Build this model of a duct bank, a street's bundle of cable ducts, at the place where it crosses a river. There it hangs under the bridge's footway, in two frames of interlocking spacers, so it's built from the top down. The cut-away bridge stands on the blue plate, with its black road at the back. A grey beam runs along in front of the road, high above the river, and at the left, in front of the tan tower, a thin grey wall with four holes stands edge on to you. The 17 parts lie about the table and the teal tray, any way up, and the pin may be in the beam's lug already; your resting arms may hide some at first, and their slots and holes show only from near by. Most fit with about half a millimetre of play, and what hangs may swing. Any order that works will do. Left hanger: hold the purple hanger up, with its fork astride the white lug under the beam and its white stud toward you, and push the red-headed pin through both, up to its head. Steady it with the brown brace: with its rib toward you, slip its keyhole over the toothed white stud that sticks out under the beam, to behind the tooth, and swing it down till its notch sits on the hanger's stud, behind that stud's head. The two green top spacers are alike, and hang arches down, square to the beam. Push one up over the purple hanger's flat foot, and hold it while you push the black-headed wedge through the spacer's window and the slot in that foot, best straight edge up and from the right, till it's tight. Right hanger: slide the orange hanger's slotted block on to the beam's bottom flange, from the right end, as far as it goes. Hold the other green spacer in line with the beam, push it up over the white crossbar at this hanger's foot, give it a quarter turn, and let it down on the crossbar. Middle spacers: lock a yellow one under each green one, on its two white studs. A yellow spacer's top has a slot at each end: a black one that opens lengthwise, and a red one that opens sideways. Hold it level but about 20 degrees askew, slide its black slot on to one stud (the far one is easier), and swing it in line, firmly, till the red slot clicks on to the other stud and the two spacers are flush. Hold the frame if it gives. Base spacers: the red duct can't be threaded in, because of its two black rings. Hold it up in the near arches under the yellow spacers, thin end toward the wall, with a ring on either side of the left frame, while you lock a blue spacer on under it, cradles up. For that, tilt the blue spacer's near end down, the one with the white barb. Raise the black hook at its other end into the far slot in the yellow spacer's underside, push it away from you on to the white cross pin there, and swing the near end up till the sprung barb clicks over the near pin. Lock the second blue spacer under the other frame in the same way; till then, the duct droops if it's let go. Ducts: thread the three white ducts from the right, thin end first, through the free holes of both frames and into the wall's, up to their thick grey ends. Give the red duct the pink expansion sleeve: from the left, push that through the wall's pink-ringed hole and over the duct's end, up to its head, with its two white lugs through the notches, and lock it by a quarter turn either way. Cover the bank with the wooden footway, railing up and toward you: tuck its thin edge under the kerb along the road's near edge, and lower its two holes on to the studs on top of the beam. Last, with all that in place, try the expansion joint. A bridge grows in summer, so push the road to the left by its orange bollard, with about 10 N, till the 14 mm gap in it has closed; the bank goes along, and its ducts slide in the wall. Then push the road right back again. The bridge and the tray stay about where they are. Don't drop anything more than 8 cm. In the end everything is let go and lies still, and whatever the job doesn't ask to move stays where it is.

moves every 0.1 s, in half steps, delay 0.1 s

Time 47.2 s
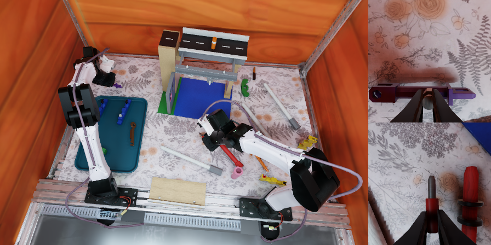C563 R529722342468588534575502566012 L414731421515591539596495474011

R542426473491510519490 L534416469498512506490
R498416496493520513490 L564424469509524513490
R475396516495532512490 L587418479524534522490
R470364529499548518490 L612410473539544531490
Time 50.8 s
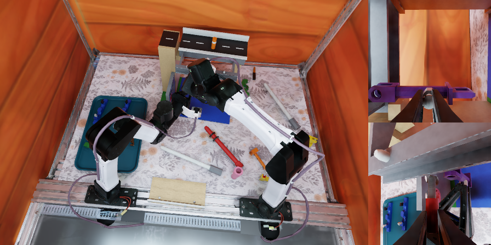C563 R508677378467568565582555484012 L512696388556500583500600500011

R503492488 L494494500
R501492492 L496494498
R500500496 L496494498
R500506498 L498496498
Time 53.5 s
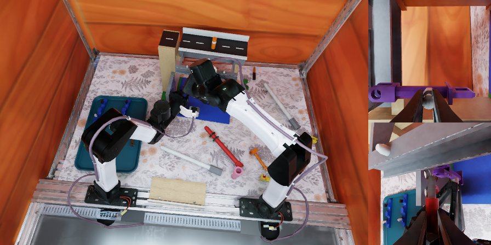C563 R509676376466569564582555485012 L510695388556501583500600499011

L502494502
L502494502
L502494502
L502494502
L502494502
L502494502
hold
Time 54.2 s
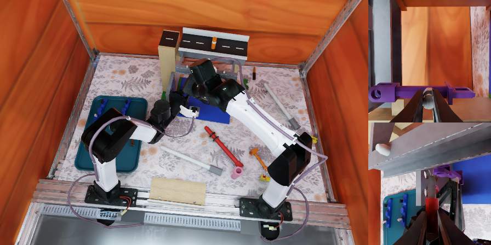C563 R509676376466569564582555485012 L510694388556501583500600500011

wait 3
L502500498
L504500498
L504500498
L504498498
L504498498
hold
hold
L500498498
L498498500
L498496500
hold
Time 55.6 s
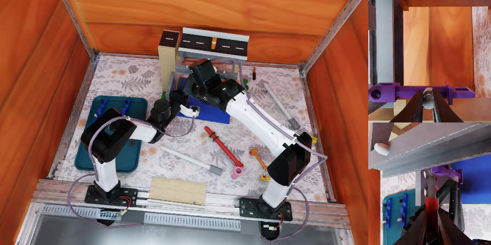C563 R509676376466569564582555485012 L510693388556500583500600500011

hold
hold
L498498500
hold
hold
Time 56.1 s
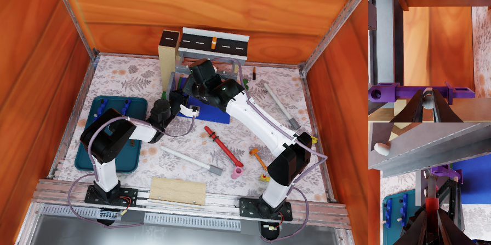C563 R509676376466569564582555485012 L510693388556500583500600500011

hold
L500500500
L500498500
hold
hold
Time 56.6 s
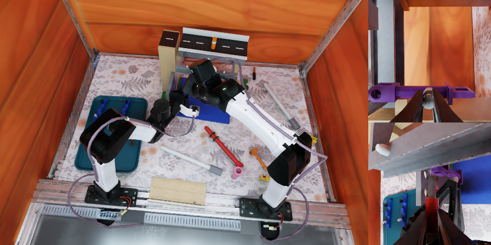C563 R509676376466569564582555485012 L510693388556500583500600500011

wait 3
L502498500
L502496500
L500492500
L500490500
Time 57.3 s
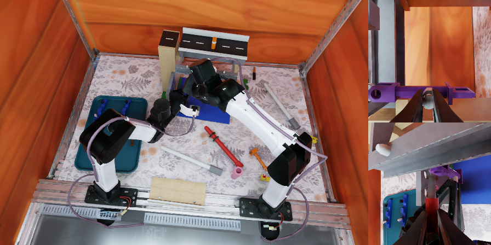C563 R509676376466569564582555485012 L510693388557500583500600500011

L500490500
L500490500
L500496500
L500498500
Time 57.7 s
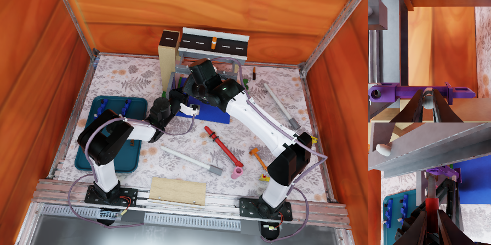C563 R509676377466569564582555485012 L510691388557500582500600500011

hold
hold
L500498500
hold
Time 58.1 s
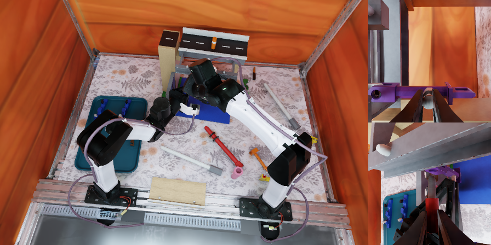C563 R509676377466569564582555485012 L510690388557500582500600500011

L500498500
L500496500
hold
hold
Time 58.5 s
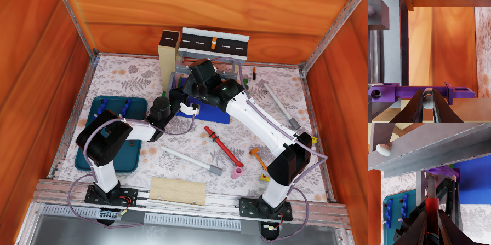C563 R509676377466569564582555485012 L510690388557500582500600500011

hold
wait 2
R500502502499500492490
R498504504501500486490
R500506504501500486490 L498498502
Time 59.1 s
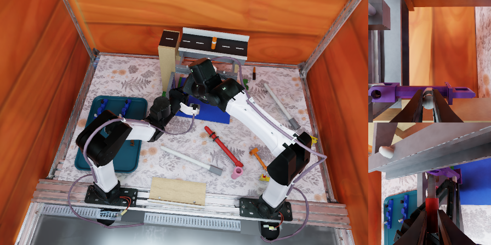C563 R509675377466568565582555485012 L510690388557500582500600500011

R506514496499500486490 L496498502
R508514495499500488490 L496498502
R508512495497500490490 L496498502
R508512495497500490490
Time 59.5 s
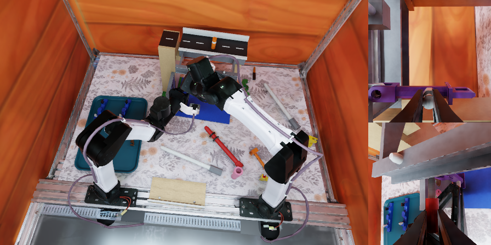C563 R508674378468568566583554485012 L510690388556500583500600500012

R508512495497500490490
R508514495497500490490
R510512495497500492490
R510512495497500492490
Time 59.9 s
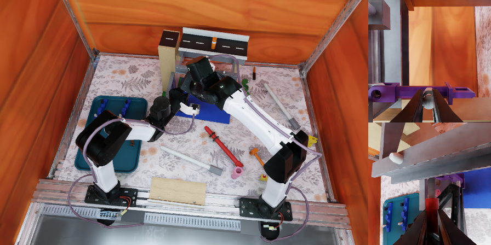C563 R508674378468568566583553485012 L510690388556500583500600500011

R508512495498500494490
R506510496
R504508496
R502508496
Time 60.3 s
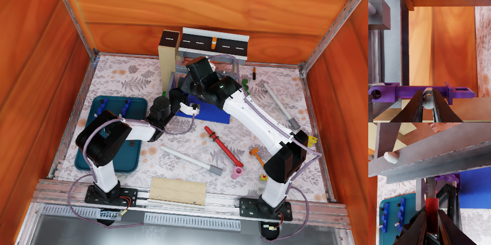C563 R509675378470569566585551485012 L510690388556500583500600500011

R500506496
R500506496
R500506496
R500506496
R500506496
R500506498
R500504498
hold
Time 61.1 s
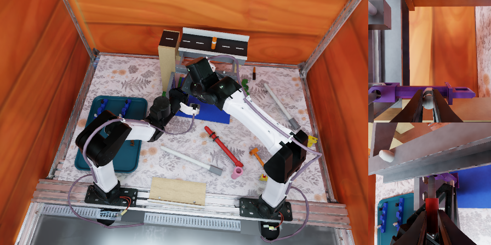C563 R509676378471570566585550484012 L510689388556500583500600500011

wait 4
R502498502
R506498504
R504498504
R504498504
R502496504
R502496504
R502494504
R500496504
R500496506
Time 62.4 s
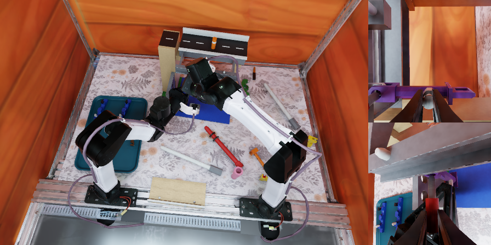C563 R509676378471570565585550484012 L510689388556500583500600500011

R500494506
R500494506
R501494508
R501494508
R501494508
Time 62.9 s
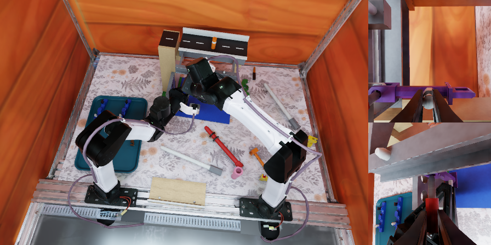C563 R509676378471570565585550485012 L510689388556500583500600500011

R501494508
R499494508
R499494508
R499494508
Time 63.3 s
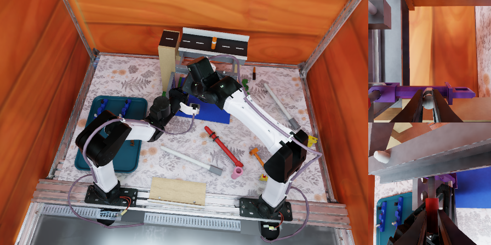C563 R509676378470570565585550485012 L510689388556500583500600500011

R498496506
R498496506
R500496504
R500496504
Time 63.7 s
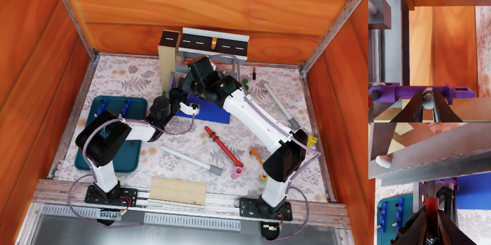C563 R509676379470570565585550485012 L510689388556500583500600500011

hold
R500498504
hold
hold
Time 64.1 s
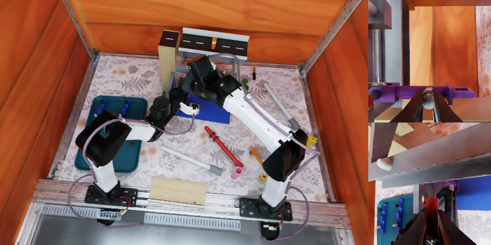C563 R509676380470570565585550485012 L510689388556500583500600500011

R500498502
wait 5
R500498504
R500498504
R500498506
R500500506
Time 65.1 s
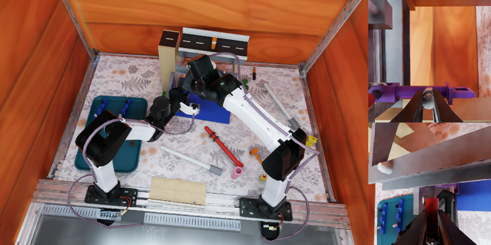C563 R510676380470570565585550485012 L510689388556500583500600500011

R501500508
R501500510
R501500512
R501500514
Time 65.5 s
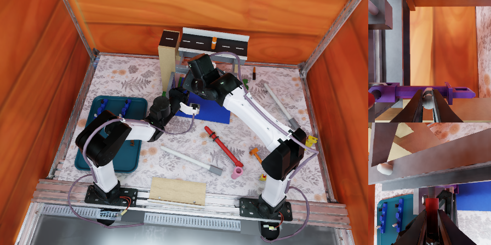C563 R510676381470570564585550485012 L510689388557500582500600500011

R501500516
R501500518
R501500518
R501500516
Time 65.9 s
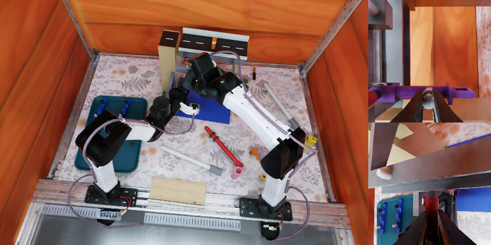C563 R510676382470571564585550485012 L510689388557500582500600500011

R501500516
R501500516
R501500514
R501500512
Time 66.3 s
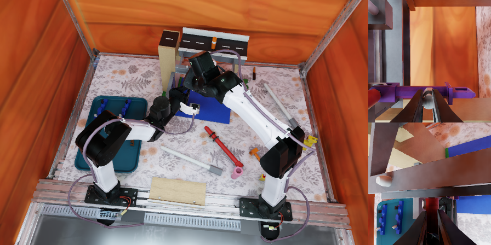C563 R510676383470571564585550485012 L510689388557500582500600500011

R499500510
R499500508
R499500508
R498500506
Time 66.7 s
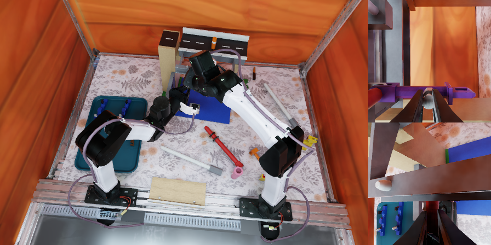C563 R510676384470570564585550485012 L510689388557500582500600500011

R498500506
R498500506
R498500504
R500500504
R500500504
R500500504
R498500504
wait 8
R500500500
hold
hold
hold
R503506486496500498490 L494486504504494496514
R508512473492500497490 L487472509507490491510
R508510473492500497532 L487472509507490491508
R508510473492500497532 L489472509507492491500
R508510473492500497524 L491474507507494493500
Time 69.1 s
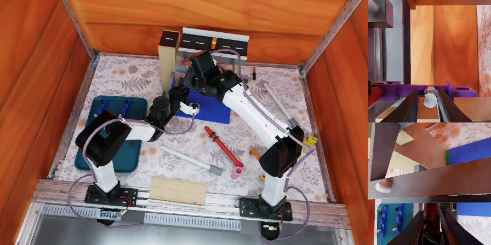C563 R510676384470570565585551485031 L510689388556499583500600500021

R510508471490500497500 L493474507507494493500
R510508471490500495500 L493474507507494493500
R512506471490500495500 L493474507507494493500
R512504473492500495500 L494478504505496494500
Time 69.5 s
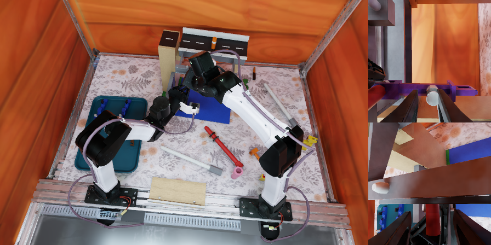C563 R510677384470570565585551485043 L509688388555499583501600501021

R512502477492500497500 L496480504505496494500
R511496481 L494490495504498496500
R507490483 L493500483502500498500
R512474479502502500500 L481500463
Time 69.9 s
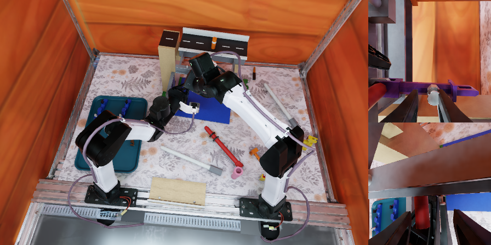C563 R512678382472573562586548482043 L509688389554498584501600501021

R520464472504502498500 L468502446
R519450468506502500500 L461516439490498499500
R518440468506502500500 L461528443480496498500
R510456479 L460542453465490489500
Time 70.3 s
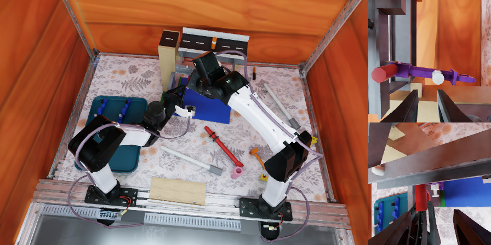C563 R515672378472572563586548482043 L503686383552496585503600503021

R503472490 L460566457451488484500
R498480500 L450592456432482479500
R494480502506500504500 L440608453420476474500
R492478505506500504500 L432606453413472469500
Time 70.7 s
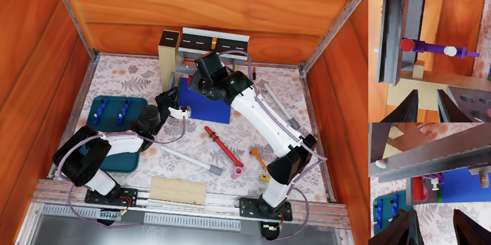C563 R516671375474574562586547481043 L496684378545501589518598490021

R493476507508500503500 L428604456409470465500
R493478507506500504500 L432618451403474466500
R495480506506500504500 L435628443399476466500
R496486506 L431626443399474464500
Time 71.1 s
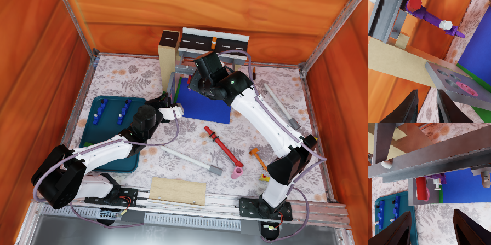C563 R516669375473572564586548482043 L487688372536521591542583464021

R498496504 L429618438399472464500
R496498504 L432612431398474460500
R496498502 L436610425398476458500
R496498502 L439608419398478458500
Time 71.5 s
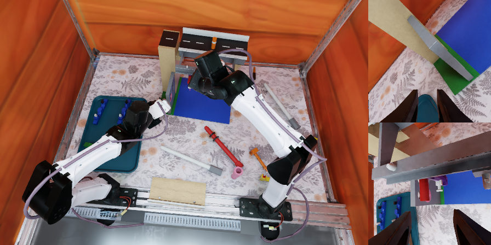C563 R516668375473572564586548482043 L474697369528547584565555448021

R498498502 L443606412398478456500
L446604406396478454500
L450604402396478452500
L456596397396480450500
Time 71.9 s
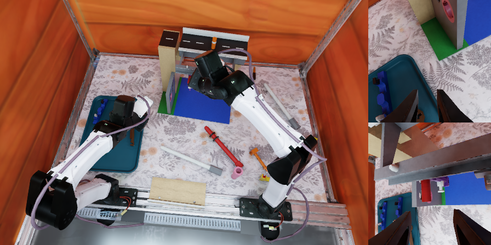C563 R515668376473571565586549482043 L463705364526567569581524446021

L461592395395480446500
L465584390397482444500
L471572388401482440500
L477560388405482438500
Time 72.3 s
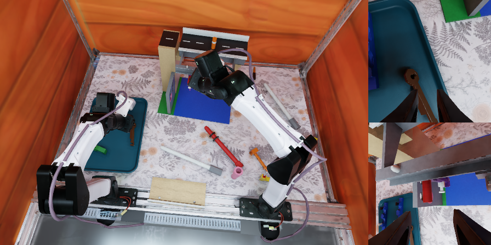C563 R515668376473571565585549483043 L450714358531583546591487461021

L483550387409482437500
L495536394419486440500
R500504500 L506522401429488444500
R496516500496498498500 L523508414444494450500
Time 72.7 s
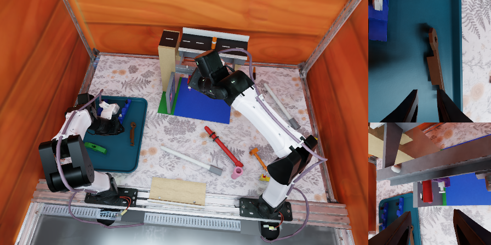C563 R515667376472571565585549483043 L438723351543587523590459488021

R490526501494494498500 L532498425454496458500
R490524501494494498500 L541492434465500465500
R490524501494496498500 L543490442469502468500
R490522501494496498500 L544490446473502470500
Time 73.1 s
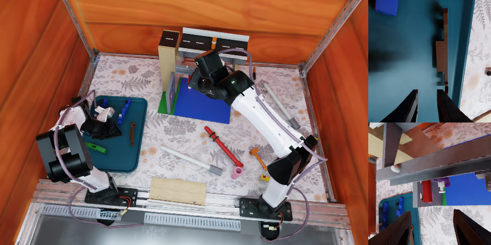C563 R515667376472571565585549483043 L435726347551585514586449499021

R492522501494496498500 L542490448474502472500
R492522501494496498500 L542490448474502472500
R490522501494494498500 L540492449474502472500
R492522501494496498500 L536492453476502474500
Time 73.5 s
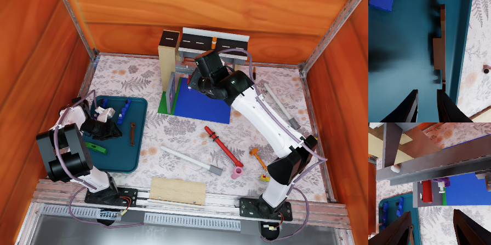C563 R515667376472571565585549483043 L436725346553584512584446500021

R492522503494496498500 L531490457480502480500
R494520502496496496500 L523490464483500485500
R496520504496498496500 L518492470485500491500
R498516504 L510496475488500495500
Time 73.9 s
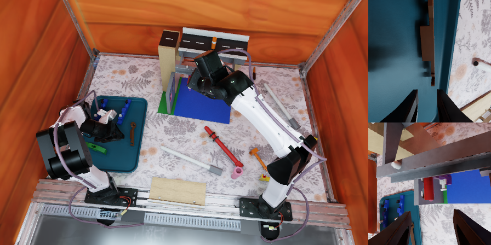C563 R514668375471572563585549484043 L439725342560580507580440502021

R500510502 L507498483492500497500
L503500490
L502502494
hold
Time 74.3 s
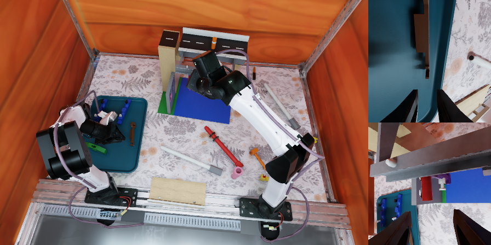C563 R514670376471573562586548484043 L440724340562578504578438505021

hold
hold
hold
hold
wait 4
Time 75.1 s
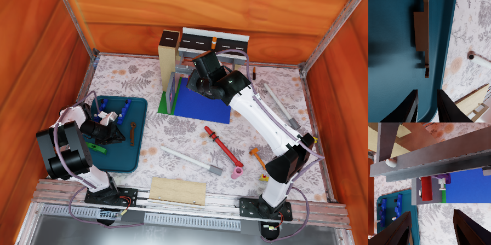C563 R514670376471573562586548484043 L441724340562578503578438505021

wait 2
L502512504
L508524503
L517532507502500498500
L519536511
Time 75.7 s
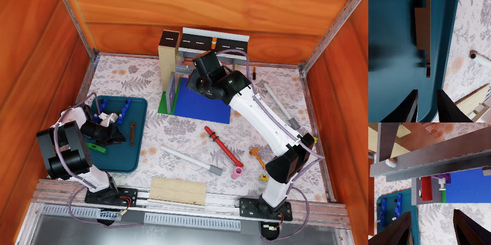C563 R514670376471573562586548484043 L441726339562578503578438505021

L517526517502500496500
L518520519
L518516519
L517514515
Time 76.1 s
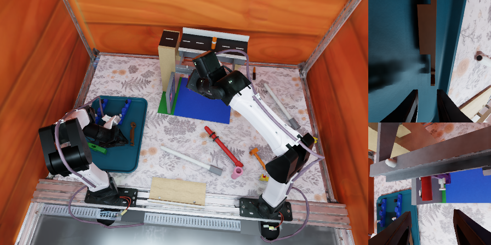C563 R514670376471573562586548484043 L443730339563578502578437504021

L517514513
L517514515
L519514512
L519512512
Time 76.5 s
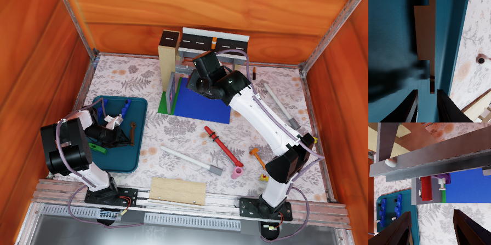C563 R514670376471573562586548484043 L445732339563578502578437504021

L517510513
L513506515
L511504513
L509502511
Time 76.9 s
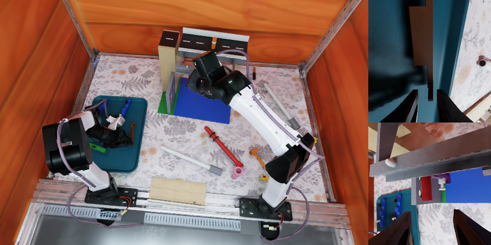C563 R514670376471573562586548484043 L446733339563578502578437504021

L507502509
L509502509
L509502507
L507502507
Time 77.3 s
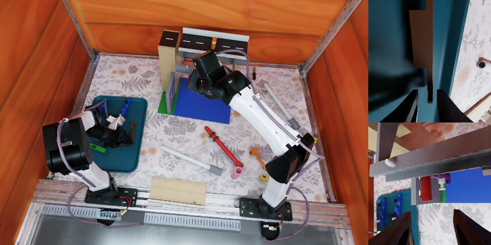C563 R514670376471573562586548484043 L447733340563578503578437504021

L502500506
hold
hold
hold
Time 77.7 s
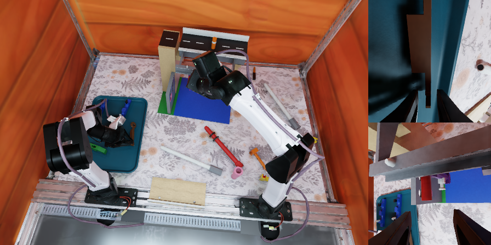C563 R514670376471573562586548484043 L447733341564577503577436505021

hold
L500500500500502500479
L500500500500502500479
L500500500500502500494
